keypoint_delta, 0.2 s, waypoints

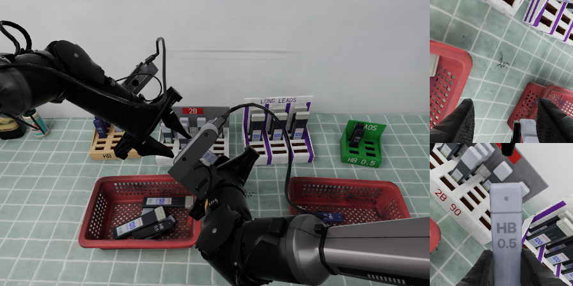R 0 404 324, -7 47 88, 66 -64 39, 17. L -77 379 360, 57 81 17, 71 -58 40, 39. Camera 553, -1 73 68, 100 2 0

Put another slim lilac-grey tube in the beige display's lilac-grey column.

R499507497510491505487512493 L498490493517482500517494495
